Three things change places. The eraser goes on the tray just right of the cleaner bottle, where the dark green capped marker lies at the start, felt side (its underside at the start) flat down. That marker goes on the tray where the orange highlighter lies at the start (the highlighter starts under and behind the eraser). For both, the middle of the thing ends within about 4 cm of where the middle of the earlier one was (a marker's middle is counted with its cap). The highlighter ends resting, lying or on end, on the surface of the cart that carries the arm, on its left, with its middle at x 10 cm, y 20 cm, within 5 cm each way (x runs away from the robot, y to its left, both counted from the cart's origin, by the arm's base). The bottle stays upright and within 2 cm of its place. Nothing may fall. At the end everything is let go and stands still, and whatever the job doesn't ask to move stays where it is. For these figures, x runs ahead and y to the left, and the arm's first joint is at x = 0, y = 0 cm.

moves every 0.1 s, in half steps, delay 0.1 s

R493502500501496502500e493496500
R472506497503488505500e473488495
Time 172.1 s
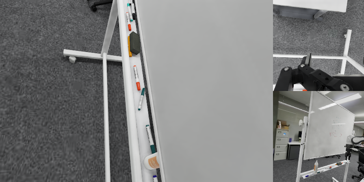C557 R625612353515598488519485403094e723520408

R440514488506474513500e443478489
R402526476511456521500e406466479
R369538457516438525500e365458467
R345552434520422528500e330456451
R329568409520410528500e302464433
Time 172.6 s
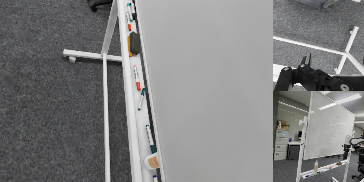C557 R613615351503600495542494409094e713517405

R323586385520398528500e289480416
R328604362522392527500e284500402
R344620346522388527500e291522390
R368630332518386524500e309544384
R398632330516390521500e332560384
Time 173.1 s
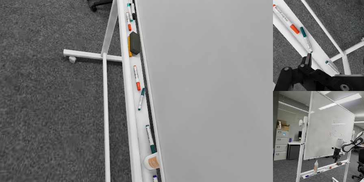C557 R584631330482598503587518454094e681515392

R423628340514398519500e361568392
R446614359512410519500e390568404
R463590386509428514500e419560424
R474558422505450511500e448544448
R478524457503470508500e475524471
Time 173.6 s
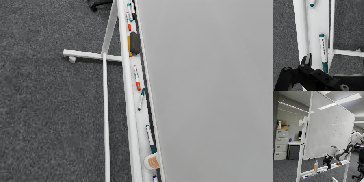C557 R575655303472596495595528511094e658525374

R479500482503484508500
R482488495502492506500
R487486499502494506500
R492488498500496504500
R493490500
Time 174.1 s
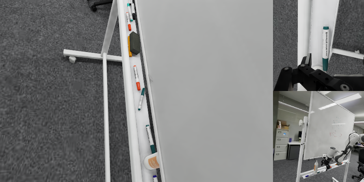C557 R573658299471596494594529519094e654528371

R494490499
R494490499
R494490499
R494490499
R493490500
R494490499
R496492500
R497492499
R498494501
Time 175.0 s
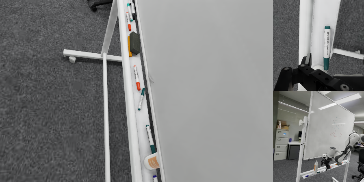C557 R573658299470595493593530520094e655528371

R498494501
R498494501
R498494501
R497494502
R498494501
R499494503
R501496502
R501496502
R501496502
R501496502
R491512494502500499460
R481526486501500497460
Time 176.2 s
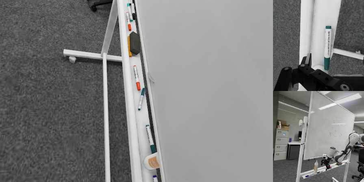C557 R572657299470595493593531521094e654528370

R473542477502500496460
R469554473503500493460
R471554473503502493472
R476554480503502493477
R481548486501502494493
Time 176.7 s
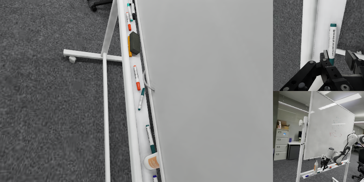C557 R569662296470595493593530522034e651532368

R486540492
R489534493
R490532495
R491528494
R491526494
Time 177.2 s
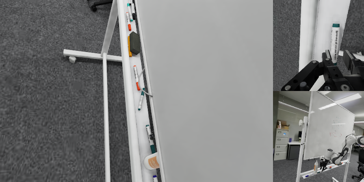C557 R567667295472596494593529521031e648535365

R490526492
R492526491
R492524491
R493522493
R493518493
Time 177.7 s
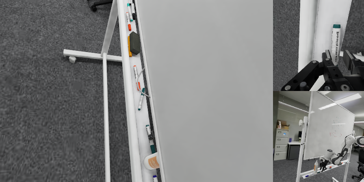C557 R567669295472596495593529521031e647536365

R496516493
R496514493
R496514493
R496514493
R496514493
R497514495
R497512495
R498508497
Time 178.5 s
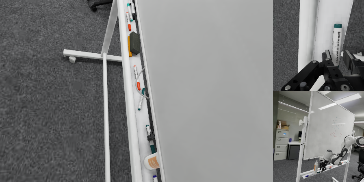C557 R566670295472596494593528521031e646538364

hold
hold
hold
hold
hold
R503498501500502500470
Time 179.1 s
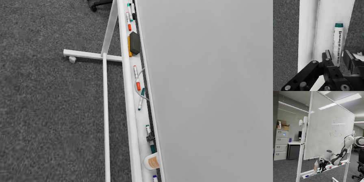C557 R566671294472596494593528521031e645538364

R503498501500502500470
R503498501500502500471
R503498501500502500485
R503498501500502500485
R503498501500502500485
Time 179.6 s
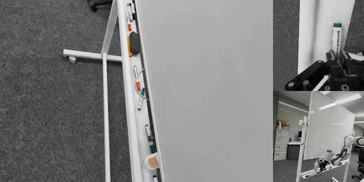C557 R566671294472596494593528521016e645538364

hold
hold
hold
hold
R507478512
R510456524
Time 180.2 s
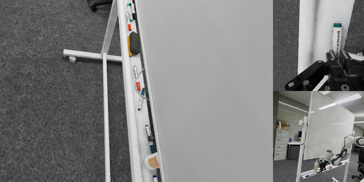C557 R566671294472596494594529521016e646538364

R517424549
R521394574
R523410573
R526434559505496497490
R529466538504494495490
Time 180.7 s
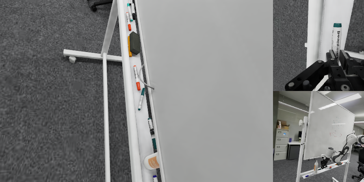C557 R565660300470595494594530518016e650532368

R527488521504494495490
R520498513504494495490
R516498514504494495490
R513496513502494496490
R510496512502494496490
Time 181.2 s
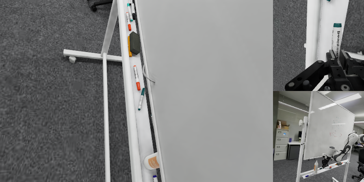C557 R567658302471595494594530518016e652529371

R510496512503494498490
R510494512503494498490
R510494512503494498490
R510494512503494498490
R510494512503494498490
R510494512503494498490
R509494511
R506492510
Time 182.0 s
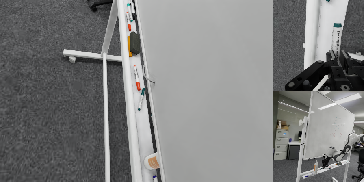C557 R567658302472596494594529520016e652529371

R504492507
R505494504
R505494504
R505496504
R502496503
R502496503
R502494503
R502494503
R502494503
R502496503
R502496503
R502496503
R502496503
R501496502
hold
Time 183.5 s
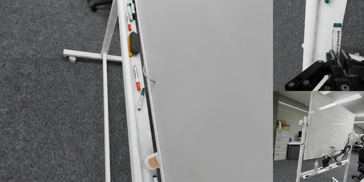C557 R568657303472596494594528521016e653529372

hold
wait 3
R512500497501498497490e503498501
R546500487502488496490e515490502
R599498473505476490490e535480504
R661496462509460485490e560468509
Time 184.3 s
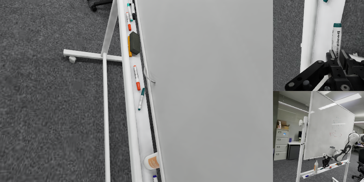C557 R571657302474596494593527525016e654528373

R719492461513446480490e583456516
R764490473517432478490e605448524
R796490500520422476490e621446537
R711490516514444484490e594458533
R709492543516442485490e599462544
